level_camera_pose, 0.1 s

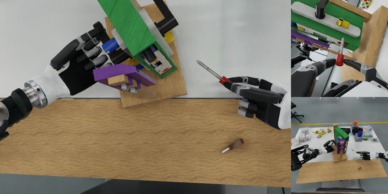R 7 722 89, -95 -3 30, 8 93 37, 14, tips -4 119 202, -4 154 207, -13 120 143, -34 125 144, -52 130 146. L -219 634 181, 71 -24 66, 8 96 27, 17, tips 11 117 205, 12 155 209, 20 119 144, 41 125 145, 59 131 146. Camera 859, -21 97 8, 98 21 0
R502681272405497530508593537014t500500500i500500500m500500500r500500500l500500500 L445659295571476566508596527017t500500500i500500500m500500500r500500500l500500500

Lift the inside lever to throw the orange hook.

R502681272405497530508593537000t500499500 L448659294572477566506596527000t500499500
